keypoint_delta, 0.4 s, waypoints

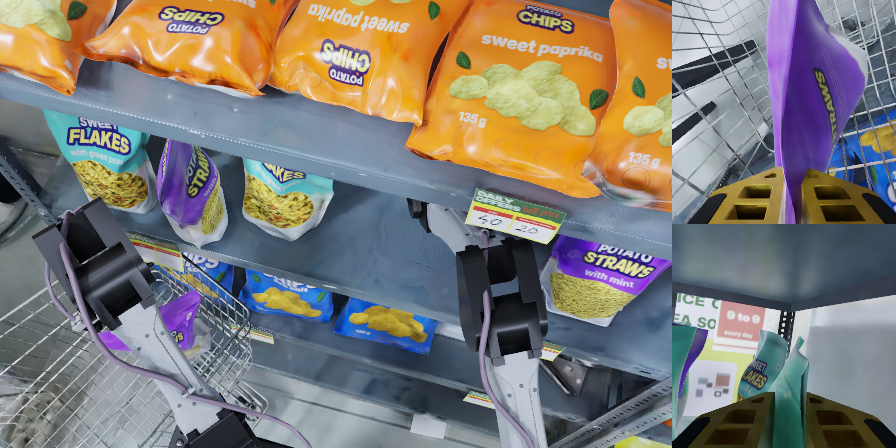R 16 808 630, -79 -41 46, 56 -16 82, 11. L -339 1168 395, 14 97 -18, -42 22 88, 4. Camera 1059, 0 89 45, 100 0 0

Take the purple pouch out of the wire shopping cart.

R517491537484514461463518449 L498491503498500506494503513
